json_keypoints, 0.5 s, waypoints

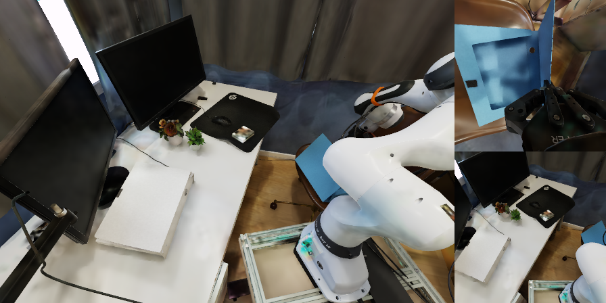R 415 -356 -41, -8 45 -89, 3 89 45, 3. Camera -159 353 733, 67 -13 -73, -20 -98 0
{"arm": {"points": [424.9, -410.1, 65.3, 414.5, -366.1, -46.4, 415.2, -345.8, -36.1]}}

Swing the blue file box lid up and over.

{"arm": {"points": [432.2, -437.2, 49.1, 423.5, -377.3, -55.0, 423.6, -360.8, -43.6]}}
